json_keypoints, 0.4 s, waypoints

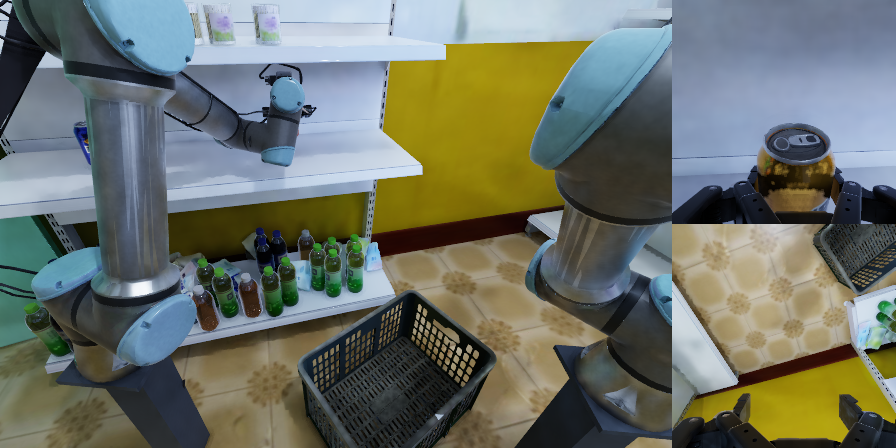R 375 -547 929, 49 0 -87, 1 100 1, 88. L 640 255 812, 89 23 -40, 25 -97 0, 67. Camera -347 15 1086, 82 7 -57, 9 -100 0
{"right": {"points": [316.3, -547.3, 1033.6, 374.0, -601.3, 928.4, 375.5, -493.7, 929.1]}, "left": {"points": [533.7, 227.4, 860.3, 651.0, 212.7, 812.3, 629.4, 296.8, 812.3]}}

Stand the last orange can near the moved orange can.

{"left": {"points": [485.9, 381.3, 860.8, 584.2, 434.7, 811.6, 554.4, 469.7, 811.6]}}
